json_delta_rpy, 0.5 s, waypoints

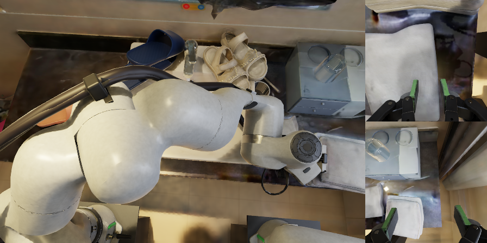R 350 -650 398, 49 1 -87, 0 -100 -2, 91. L 273 -300 59, 14 -14 -98, -99 2 -15, 39. Camera 70 -3 946, 33 4 -94, 8 -100 -2

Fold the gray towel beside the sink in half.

{"left": {"position": {"x": -1.5, "y": -6.1, "z": -22.0}, "rotation": {"roll": -1.9, "pitch": 0.4, "yaw": 1.2}, "grip": 0.44}}
